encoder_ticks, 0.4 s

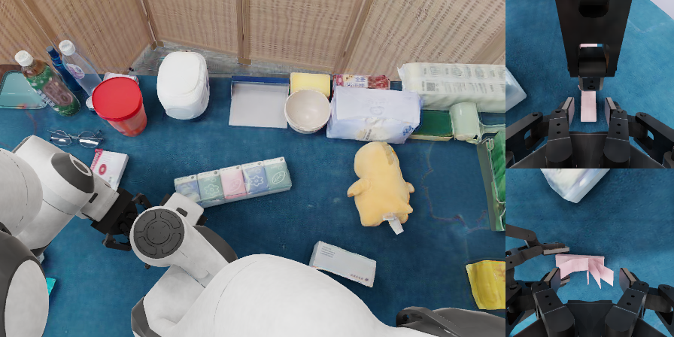R joints 35 26 15 -131 -11 167 36, 352 207 55, 8 19 -98, -38 -90 -21, 70. L joints -3 24 18 -137 -45 121 121, 376 258 25, -26 -59 -77, -91 41 0, 38. Camera 241 8 873, 36 3 -93, 11 -99 1
2443,2339,2220,558,1928,3945,2459,70,2013,2324,2255,493,1538,3426,3427,38

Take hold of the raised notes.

2443,2343,2220,561,1926,3946,2461,70,2012,2326,2255,493,1538,3427,3428,38
